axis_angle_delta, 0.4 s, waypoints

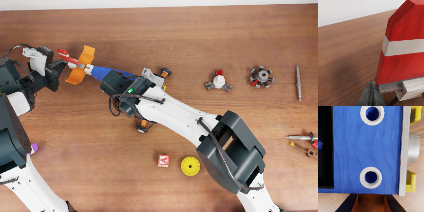R 339 50 67, 32 -12 -94, -37 -93 -1, 25. L 496 317 74, 75 -57 -35, -57 -81 9, 0. Camera 24 20 904, 36 0 -93, -3 -100 -1

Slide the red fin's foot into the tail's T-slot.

right position: 0.0 0.0 0.0; gripper: 0.0
left position: -0.6 -1.8 1.5; rotation: 0.25 -0.78 0.58 1.5
